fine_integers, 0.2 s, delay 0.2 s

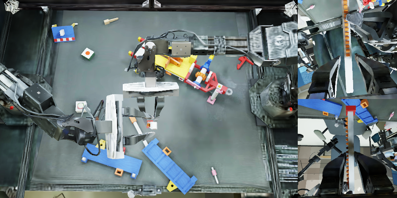R -139 0 230, -70 -1 -72, 5 -100 -4, 15. L -175 1 309, 18 -85 -49, 96 5 28, 31. Camera -362 5 993, 35 0 -93, 1 -100 0
-13905,47,22961,-28919,-1035,11732,1491,-17490,58,30933,15964,14307,-6216,3148

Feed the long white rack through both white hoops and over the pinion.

-13905,43,22948,-28930,-1019,11737,0,-17490,58,30933,15964,14307,-6216,0
